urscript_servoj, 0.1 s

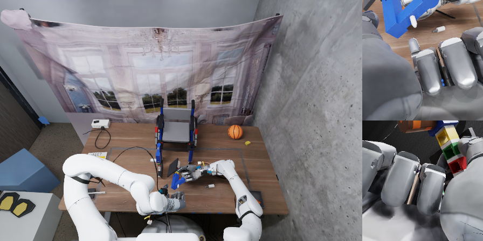R joints -22 -38 -39 -73 55 -59 67, 447 -21 218, -38 74 55, 17 -53 83, 15, tips -51 -144 232, -49 -167 232, -25 -138 135, -4 -141 131, 14 -147 123. L joints -39 42 85 -157 42 -49 -59, 307 1 303, 95 -10 -31, -27 -77 -58, 52, tips -66 132 222, -66 198 223, -30 148 124, -9 149 120, 11 155 112. Camera -74 -9 1244, 67 -3 -74, -1 -100 3
servoj([-0.3802, -0.6568, -0.6828, -1.2683, 0.9520, -1.0365, 1.1641]) # right
rq_move(214) # right
set_thumb([-0.051, -0.144, 0.232]) # right
set_index([-0.049, -0.167, 0.232]) # right
set_middle([-0.025, -0.138, 0.135]) # right
set_ring([-0.004, -0.141, 0.131]) # right
set_little([0.014, -0.147, 0.123]) # right
servoj([-0.6741, 0.7352, 1.4772, -2.7402, 0.7327, -0.8517, -1.0243]) # left
rq_move(115) # left
set_thumb([-0.066, 0.132, 0.222]) # left
set_index([-0.066, 0.198, 0.223]) # left
set_middle([-0.030, 0.148, 0.124]) # left
set_ring([-0.009, 0.149, 0.120]) # left
set_little([0.011, 0.155, 0.112]) # left

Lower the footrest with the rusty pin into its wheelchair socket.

rq_move(255) # right
servoj([-0.6288, 0.7366, 1.5012, -2.7338, 0.8096, -0.8650, -1.0060]) # left
rq_move(119) # left
